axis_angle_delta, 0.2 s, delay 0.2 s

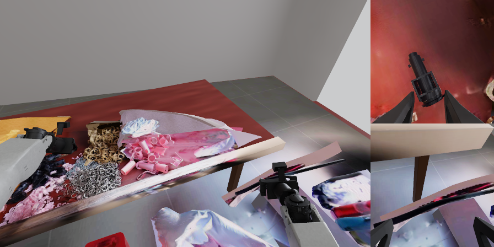R 608 -303 -19, 86 -11 -49, -2 -98 18, 89. L 747 583 20, 58 -1 -82, -1 -100 0, 34. Base. Camera 153 58 628, 79 0 -61, 0 -100 0

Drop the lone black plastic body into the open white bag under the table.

right position: 0.0 0.0 0.0; rotation: 0.29 0.13 0.95 0.1; gripper: 9.0
left position: 0.5 -0.7 0.2; rotation: 0.01 -0.53 -0.85 0.6; gripper: 0.0
